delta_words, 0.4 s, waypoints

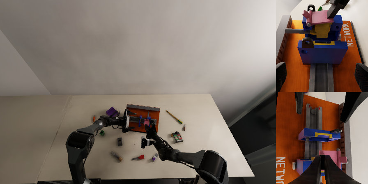R 78 783 377, -39 36 85, 5 -91 41, 7. L -12 799 438, 86 44 26, -10 65 -75, 96. Camera 926, 2 74 67, 100 -2 0

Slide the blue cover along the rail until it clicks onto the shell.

R right 4 near 2 tipnear 1 close 7 L right 0 tipaway 0 open 1
